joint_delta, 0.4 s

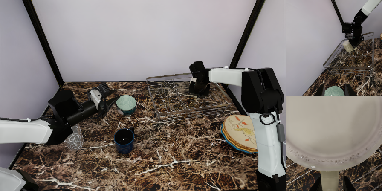R joints 17 129 102 -36 19 31, 532 -306 69, 50 -20 -84, -34 -94 2, 30. L joints -36 77 29 50 14 26, 304 126 258, 64 -77 3, -68 -59 -44, 31. Camera -179 20 667, 76 -1 -65, -1 -100 0

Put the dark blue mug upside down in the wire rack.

R501502503519509501501 L500500500500500500501
